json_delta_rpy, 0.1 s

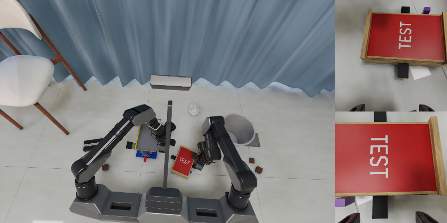R 164 -215 104, 7 19 -98, 94 -34 0, 56. L 243 -16 158, -6 -25 -97, -96 27 -1, 56. Camera -122 -13 1284, 49 1 -87, 6 -100 2

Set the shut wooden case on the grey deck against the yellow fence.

{"right": {"grip": 0.58}, "left": {"position": {"x": -0.3, "y": -2.3, "z": -2.6}, "rotation": {"roll": 0.0, "pitch": 0.0, "yaw": -0.6}, "grip": 0.58}}
